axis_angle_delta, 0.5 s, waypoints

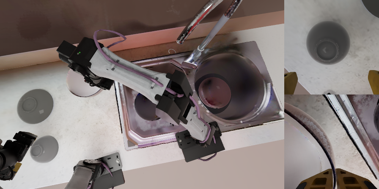R 315 101 128, 2 8 -100, -62 -78 -7, 4. L 143 433 137, 10 12 -99, 77 -64 0, 86. Camera 98 3 699, 22 -7 -97, -29 -96 0

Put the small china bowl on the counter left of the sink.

right position: 1.6 1.3 -1.4; rotation: 0.48 -0.81 -0.32 4.2; gripper: 0.0
left position: 0.0 0.0 0.0; rotation: -0.06 -0.41 -0.91 0.1; gripper: 8.5
